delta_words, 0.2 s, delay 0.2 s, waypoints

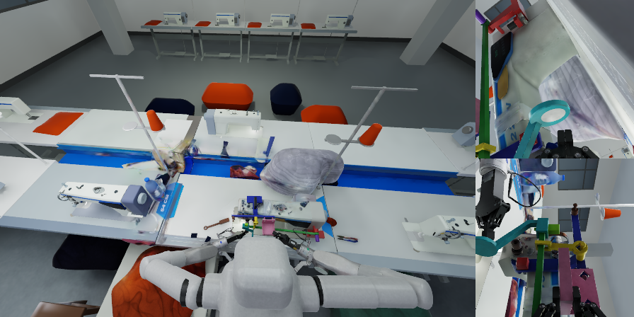R 192 995 298, -85 1 52, -1 -100 0, 14. L 49 1139 359, 91 0 42, -21 87 45, 0. Camera 1210, 0 77 64, 100 1 0

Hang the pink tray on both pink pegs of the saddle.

R up 1 away 7 tipaway 0 close 14 L right 0 tipaway 0
